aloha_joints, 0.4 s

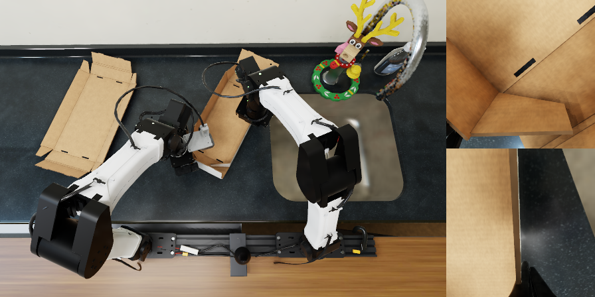R joints 23 123 98 -63 -1 50, 384 -88 49, 1 2 -100, -46 -89 -2, 2. L joints -21 95 58 -45 7 52, 277 117 45, 7 -17 -98, -96 -28 -2, 96. Camera 90 1 780, 26 1 -96, 0 -100 -1
[-0.373, 1.659, 1.005, -0.779, 0.125, 0.906, 1.00, 0.402, 2.143, 1.703, -1.106, -0.011, 0.871, 0.02]

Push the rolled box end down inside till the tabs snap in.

[-0.380, 1.760, 1.152, -0.918, 0.217, 0.654, 0.99, 0.404, 2.162, 1.702, -1.094, 0.007, 0.871, 0.00]
